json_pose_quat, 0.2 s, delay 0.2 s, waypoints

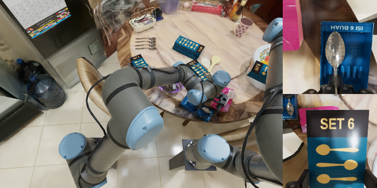R 314 -606 310, 0 0 -100, 81 -58 0, 83. L 278 -339 38, 0 0 -100, -84 55 0, 7. Camera -127 -2 933, 47 2 -88, 2 -100 -1
{"right": {"position": [0.314, -0.606, 0.310], "rotation": [0.001, 0.889, 0.458, 0.000], "gripper": 0.083}, "left": {"position": [0.278, -0.339, 0.038], "rotation": [0.002, -0.477, 0.879, -0.001], "gripper": 0.007}}

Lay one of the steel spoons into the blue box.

{"right": {"position": [0.314, -0.606, 0.309], "rotation": [0.000, 0.889, 0.458, 0.001]}, "left": {"position": [0.278, -0.339, 0.019], "rotation": [0.000, -0.483, 0.876, 0.001], "gripper": 0.002}}
